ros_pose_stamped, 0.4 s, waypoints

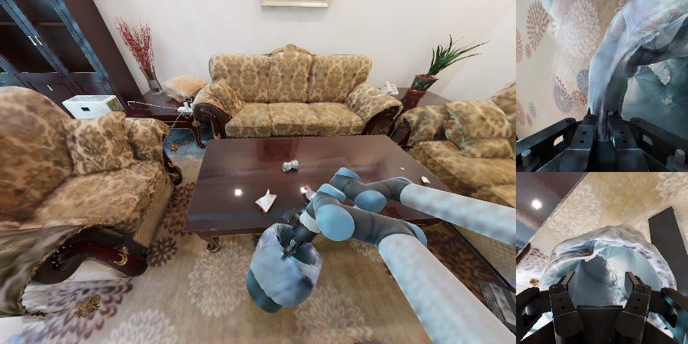R 483 173 630, -40 52 -75, -69 -71 -13, 56. L 359 294 677, -41 48 -77, 49 -60 -63, 6. Camera 208 405 1285, 69 -4 -72, -5 -100 1
right_pose: {position: {x: 0.4829, y: 0.1730, z: 0.6304}, orientation: {x: -0.876, y: 0.332, z: 0.297, w: 0.185}}
right_gripper: {position: 0.0565}
left_pose: {position: {x: 0.3592, y: 0.2936, z: 0.6767}, orientation: {x: -0.886, y: -0.321, z: 0.116, w: 0.315}}
left_gripper: {position: 0.0057}

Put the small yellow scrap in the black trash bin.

right_pose: {position: {x: 0.6188, y: 0.0712, z: 0.6116}, orientation: {x: -0.791, y: 0.542, z: 0.237, w: 0.158}}
left_pose: {position: {x: 0.3590, y: 0.2936, z: 0.6765}, orientation: {x: -0.885, y: -0.320, z: 0.116, w: 0.316}}
left_gripper: {position: 0.0000}
